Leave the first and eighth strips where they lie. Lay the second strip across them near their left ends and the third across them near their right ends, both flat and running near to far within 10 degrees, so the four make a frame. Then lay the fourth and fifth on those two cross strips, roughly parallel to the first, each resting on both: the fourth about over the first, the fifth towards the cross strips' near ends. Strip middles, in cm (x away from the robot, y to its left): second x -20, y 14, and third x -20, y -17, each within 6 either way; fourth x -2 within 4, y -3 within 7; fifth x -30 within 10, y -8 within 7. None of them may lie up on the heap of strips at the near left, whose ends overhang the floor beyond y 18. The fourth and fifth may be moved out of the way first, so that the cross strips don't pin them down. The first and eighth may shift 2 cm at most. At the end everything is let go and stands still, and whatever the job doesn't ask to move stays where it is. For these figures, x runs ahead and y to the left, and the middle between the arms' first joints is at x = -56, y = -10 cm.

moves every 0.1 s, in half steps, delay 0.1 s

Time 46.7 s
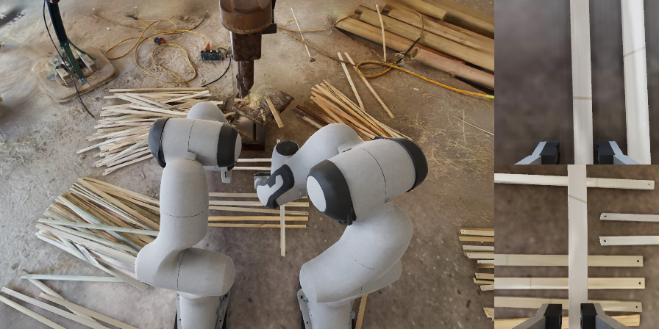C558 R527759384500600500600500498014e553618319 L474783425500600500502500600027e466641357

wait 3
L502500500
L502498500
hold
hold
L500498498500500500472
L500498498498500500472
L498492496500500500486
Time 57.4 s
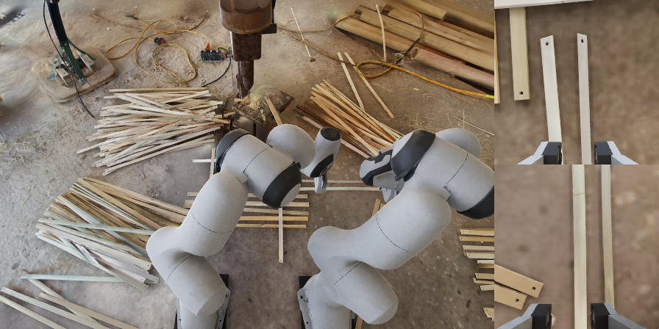C558 R629773396501600500504500600029e601633329 L566773407500600499505501600024e503647342

R511544513 L502540516502494500500
R511536515 L504530517504494498500
R508528517 L507522515504494498500
R508522517 L505516515504494498500
R506520517 L505514515504494498500
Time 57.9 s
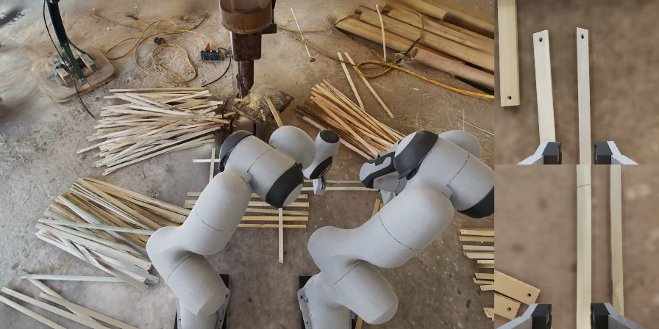C558 R630776396500600499503501600029e603636331 L566777407499600498505502600024e505650344

R507518515 L505514515504494498500
R507518515 L505514515504494498500
R507518513 L503514512504496498500
R505514509 L503510508
R504508504 L504506504
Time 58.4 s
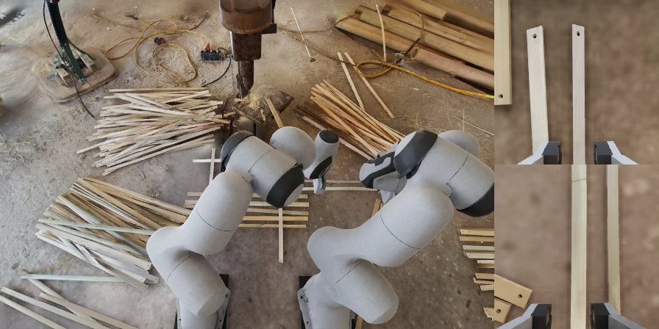C558 R630778397500600500502500600029e604637332 L566778409500600499503501600024e506651344

hold
hold
R500494498
R498494498 L498496500
R498496498 L496498498
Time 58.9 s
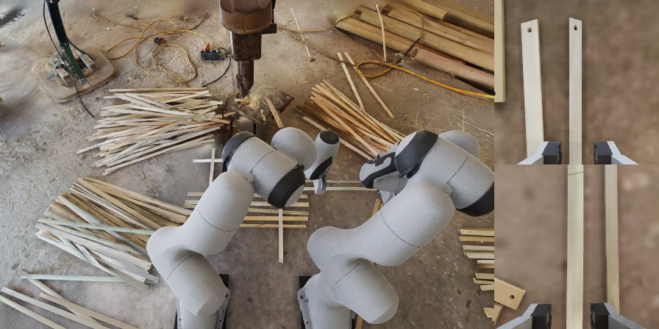C558 R631779398500600500502500600029e605638333 L566779409500600500502500600024e506652344

R498496498 L496498498
R498496498 L496498498
R498496498 L498498498
R498496498 L498498498
R498496498 L498498498
R498502500 L498504500
R498508500500504500500 L498512502500498500500
R498514500 L498516502
R500518500 L498520502
R498520500 L500522502
R498522502 L500520502
R498522502 L502518502
R498522502 L502514502
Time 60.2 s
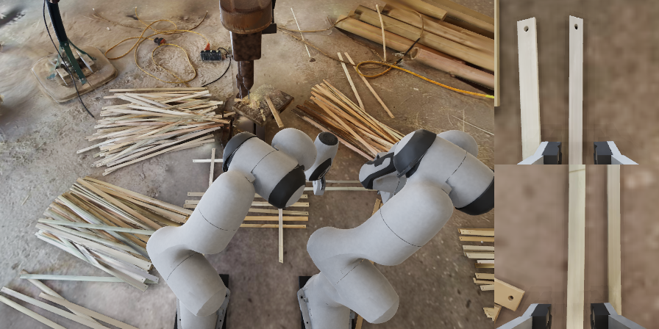C558 R631780397500600500502500600029e605639334 L566781409500600500502500600024e507653345

R500518502 L504510504
R500516504 L504508504
R500514504 L504508504
R500514504 L504508504
R500512504 L504506504
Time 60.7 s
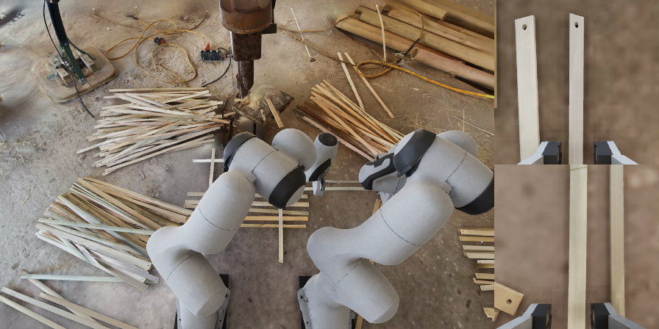C558 R630781397500600500502500600029e605639334 L566782409500600500502500600024e507653345

R502510504 L504506504
R502506504 L504504504
R502502504
hold
hold
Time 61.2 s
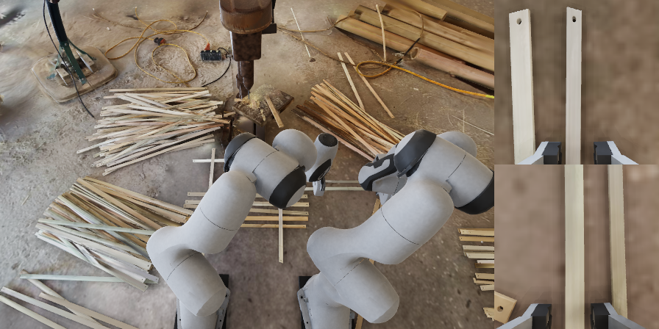C558 R630783398500600500504500600029e606641335 L566783409500600500502500600024e507654345

hold
hold
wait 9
R500498498500500500470 L498500498500500500475
R500498498500500500470 L498500498500500500475
R500498498500500500486 L498500498500500500489
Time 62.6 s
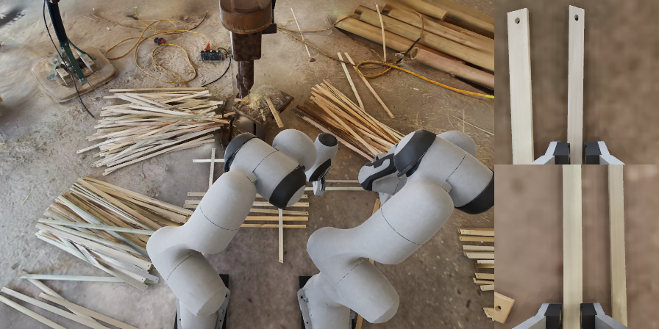C558 R630783398500600500504500600000e606640335 L566783410500600500501500600010e507654345

L498500498500500500489
L498500498500500500489
hold
R500482498 L498482498
R500464498 L498466498
R500442498 L498442498
R496424496 L498420496
R481432486 L479426492
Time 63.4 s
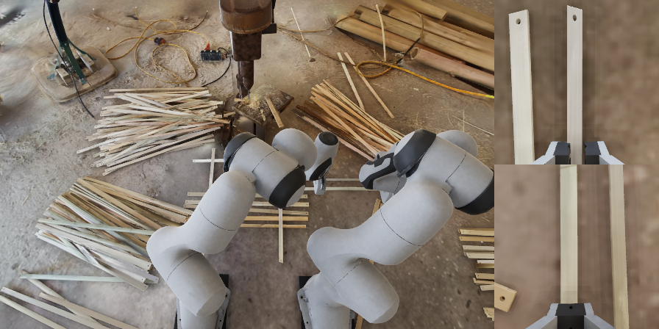C558 R631778399501600501504499600000e604638333 L567779411501600501501499600010e506652345

R466448478 L457442488
R435468465496498504500 L419460486
R408480456495498506500 L387474484
R381484449 L355478487
R361482445 L334476489
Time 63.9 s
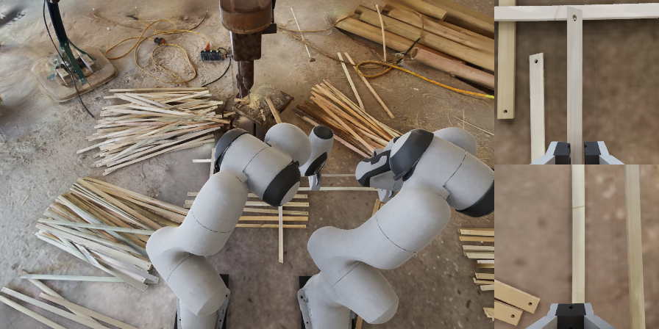C558 R621772395500600499502501600000e597631329 L555773411499600500500500600010e500645343

R345482444 L320474491
R337480439 L312474491
R336482437 L310474492
R338482435 L311474497500506498490
R342484435 L315476503500506498490
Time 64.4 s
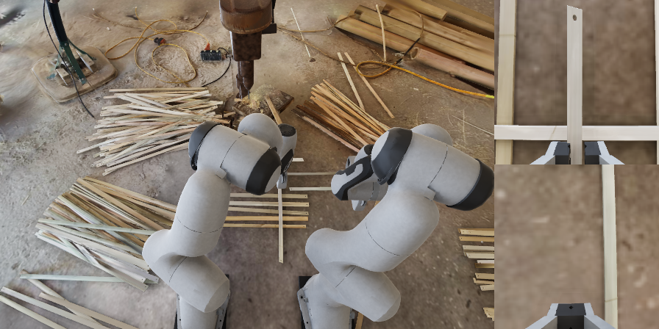C558 R592771385499600498502502600000e585625328 L521772413499600499499501600010e487637344

R344486438502500496500 L320478510500506496490
R344490438 L325482520502506496490
R345494440 L328486529502506496490
R351496442 L337490542502506498490
R357498445 L346494550502508498490
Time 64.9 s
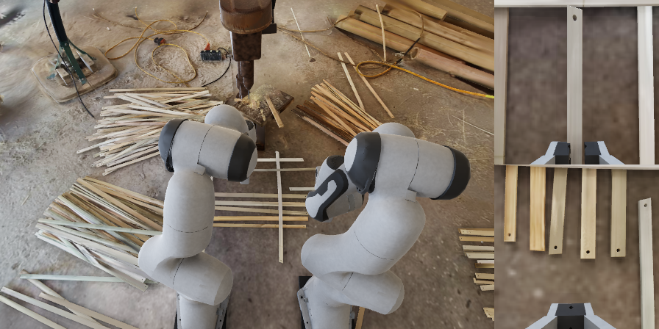C558 R561771374500600498501502600000e571622327 L485771418499600499499501600010e474633346

R372502453 L369498559502508498490
R386504458 L388504569502508498490
R415506469 L423512564500506498490
R436508479 L448520557498506498490
R465522490 L478534538496506500490
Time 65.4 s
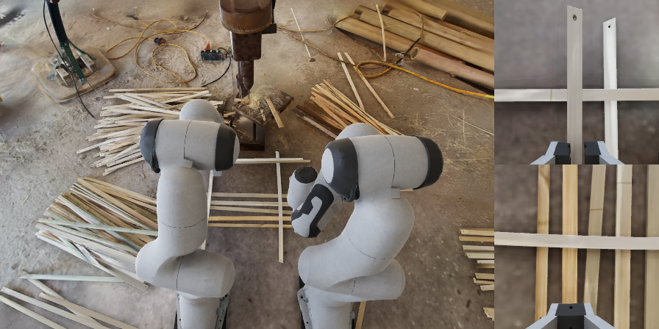C558 R540772366501600499501501600000e561622328 L463771428499600502499498600010e465635350

R482536498 L495544526496506500490
R494542503 L507544515496506498490
R495546508 L509542513498506498490
R495542512 L509532513498506498490
R495536512 L507522515500506498490
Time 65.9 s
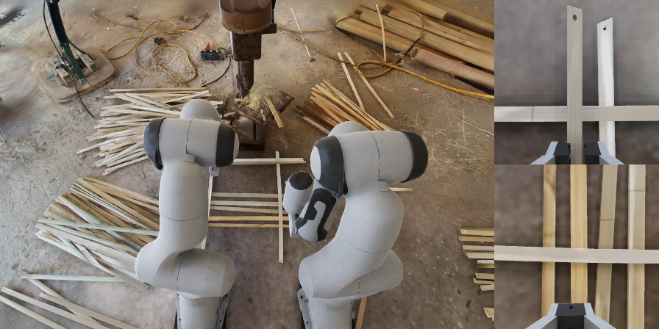C558 R538775364501600500502500600000e557624333 L461778429499600499500501600010e465639355

R495528512e490526543 L507514515502506498490
R495520512e497520534 L507508515502506498490
R497516512 L507506513502504498490
R501512514 L507504513
R501512512 L507504511
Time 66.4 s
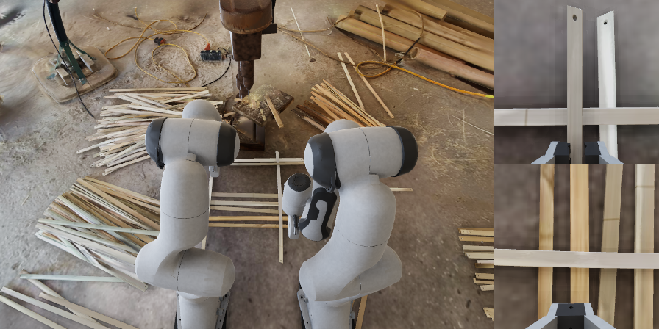C558 R537778364501600500502500600000e555626337 L461779430499600499500501600010e465640356

R501510510 L505504511
R499508506 L503504506
R498506502 L500504504
hold
hold
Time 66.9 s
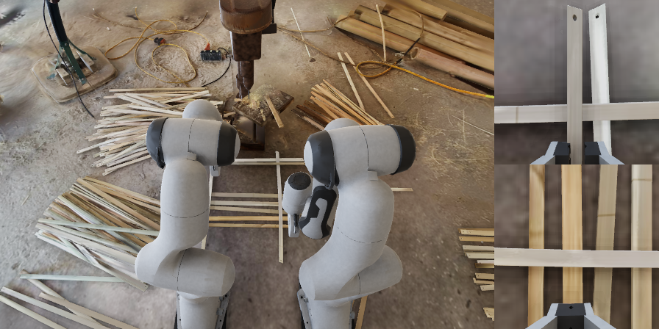C558 R538779365501600499502501600000e556627339 L462780431500600500502500600010e465641357

hold
R498496500
hold
hold
hold
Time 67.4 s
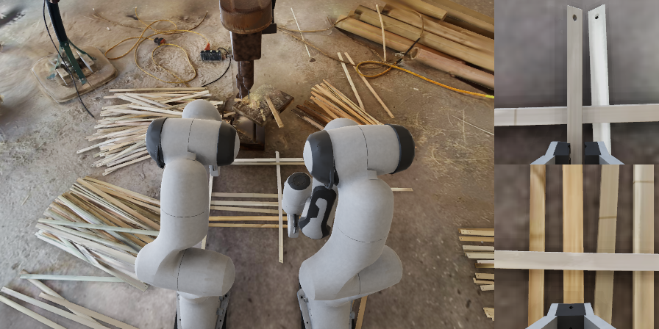C558 R537779365500600499502501600000e555628339 L462780431500600500502500600010e465641357

R502496500
R502496500
hold
L500498498500500500514
L500498498500500500511
L500498498500500500511
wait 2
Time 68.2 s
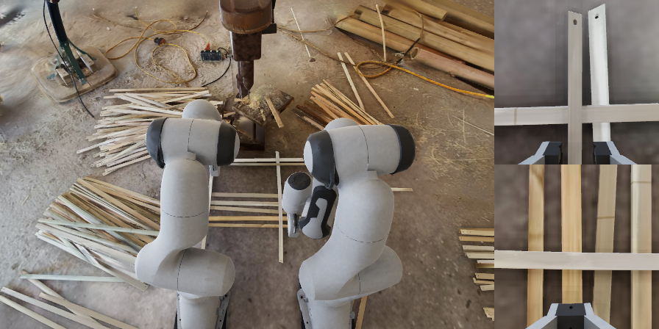C558 R537779366500600500502500600000e556627339 L462780431500600500502500600021e465641357

hold
R502500496
R502500496
R502486496 L500482498
R502470498 L500468498
R518468504 L499458488
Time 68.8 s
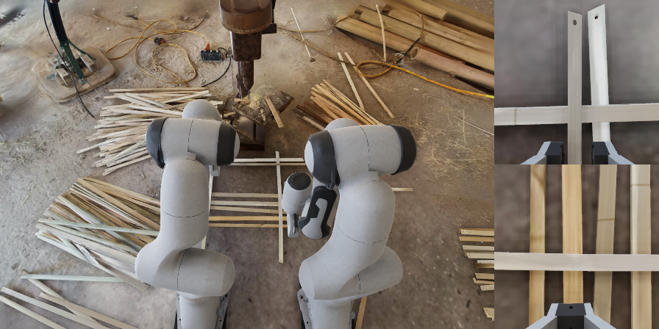C558 R536778365499600499504501600000e557626337 L462779432500600500502500600021e465640356

R537468510 L499452474
R569474517 L498438445
R592480526 L496424423
R617484534 L496402401
R635486540 L496384385
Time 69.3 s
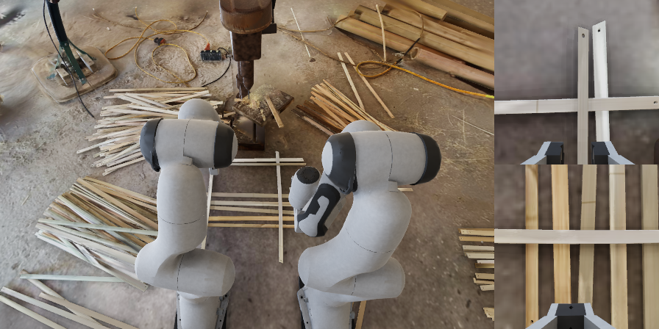C558 R548773370500600500504500600000e566623331 L462770427501600502502498600021e463633347

R646490545500496500531 L495372373496502502540
R652492550500496500531 L496366365496500502540
R655494556498496500524 L495374371496498502540
R654496562 L497386377496498502521
R652500566498494502500 L496410399496498502508
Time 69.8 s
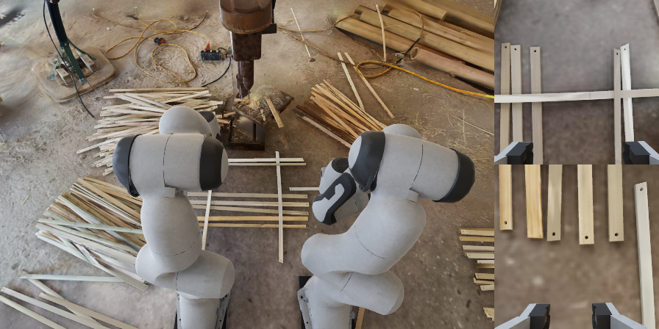C558 R577770378501600501506499600032e578622326 L462749409501600502504498600076e459620325

R648506568498494502500 L496430417
R646514567498494504500 L498458441
R646522569497494506500 L496478461
R643526571497496508500 L496490476496496504500
R641530573497496508500 L494496481496496504500
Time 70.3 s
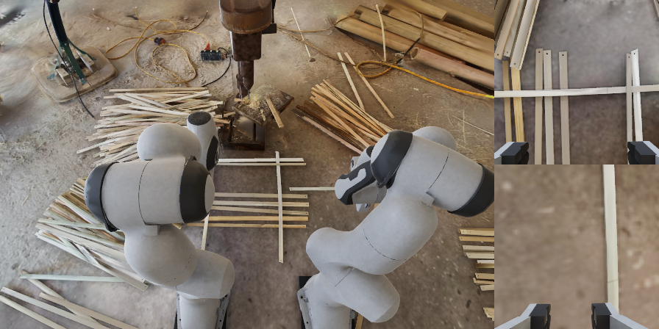C558 R607768387503600501505499600031e589625324 L462741400502600502504498600076e455615310

R628532569497496508500 L495498485496496504500
R614536564499496508500 L495498487496496504500
R587538555499496508500 L497496490
R566538545499496508500 L499496494
R537548532497496508500 L500496496
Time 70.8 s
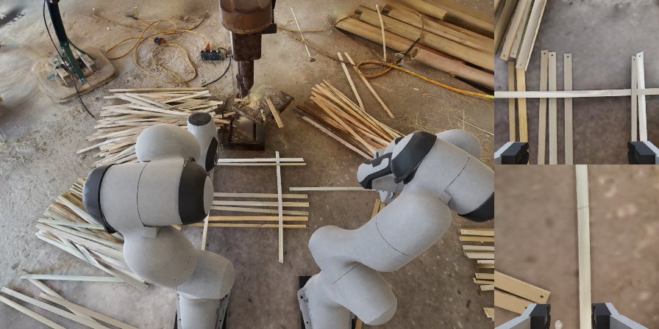C558 R628770395503600501506499600031e600631327 L461741399500600500502500600076e455615309

R518556524497496506500
R506558517497494506500
R503558512498494504500
R503548514500494502500
R503540514500494500500
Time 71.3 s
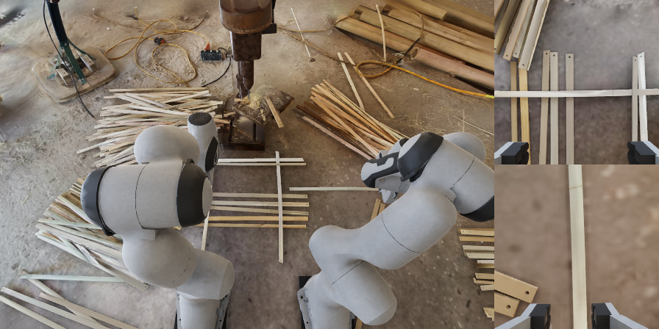C558 R630776396499600499506501600031e604636329 L461740398500600500502500600076e455615308

R502532516500494498500
R504526517502494498500
R502522516502494498500
R502522516
R503522514
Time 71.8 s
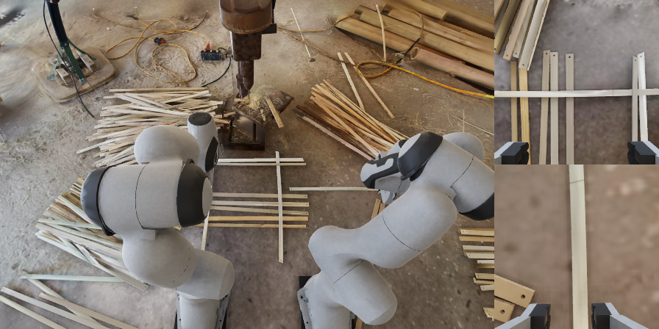C558 R630777396499600499506501600031e605637330 L461740398500600500502500600076e455615308

R503522514
R503520512
R501514510
R501508506
hold
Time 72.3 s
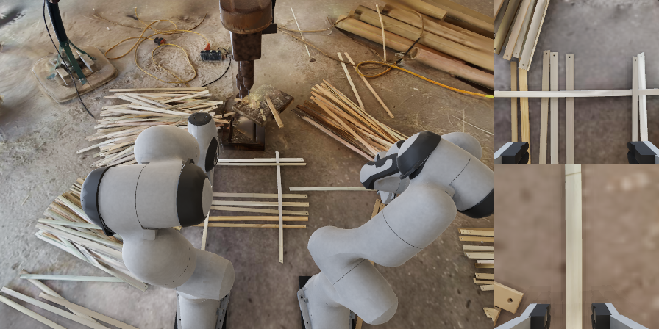C558 R630780398500600500503500600031e606639332 L461740398500600500502500600076e455615308

hold
R500496498
R500496498
R500496498
R498496498
R498496498
R500496498
R498496498
R498496498
R498504496
R498512496
R498516496
R498520498
